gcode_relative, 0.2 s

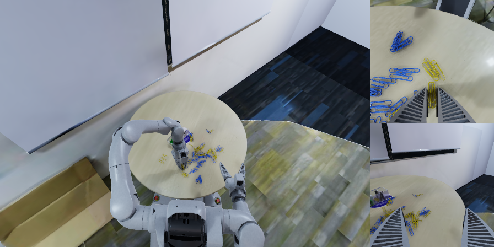R 363 -256 165, 94 1 -34, 0 -100 -1, 119. L 394 35 17, -27 -11 -96, -37 93 0, 18. Camera -142 0 1317, 56 2 -83, 4 -100 0

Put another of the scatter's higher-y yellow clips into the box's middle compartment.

T2 G91 G1 X-0.2 Y-1.1 Z-1.1 A0.0 B0.0 C0.0 S5.2
